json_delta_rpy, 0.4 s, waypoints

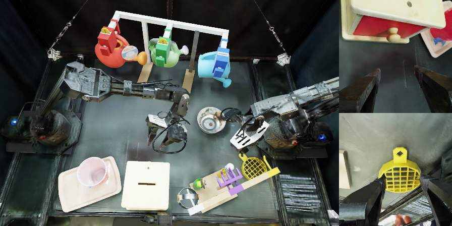R -78 -305 79, -20 -15 -97, 58 -81 0, 43. L -73 43 92, -60 44 -67, 5 86 51, 45. Camera -317 -1 840, 45 -1 -89, 2 -100 2

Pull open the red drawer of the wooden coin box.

{"right": {"position": {"x": 0.0, "y": -0.2, "z": 0.0}, "grip": 0.72}, "left": {"position": {"x": -13.3, "y": -2.4, "z": 5.9}, "rotation": {"roll": -0.1, "pitch": 4.8, "yaw": 4.6}, "grip": 0.72}}
